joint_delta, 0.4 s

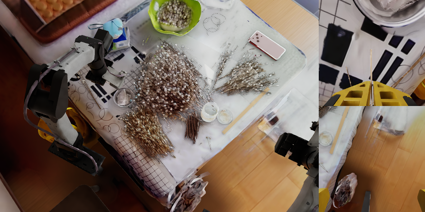R joints -12 78 97 -84 -5 -11, 274 -353 309, 43 1 -90, 0 -100 -1, 94. L joints 8 99 67 -58 0 96, 297 354 74, 0 0 -100, -100 -4 0, 1. Camera -59 -77 1088, 33 17 -93, 45 -89 0

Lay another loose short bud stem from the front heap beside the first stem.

L580618519586500525499
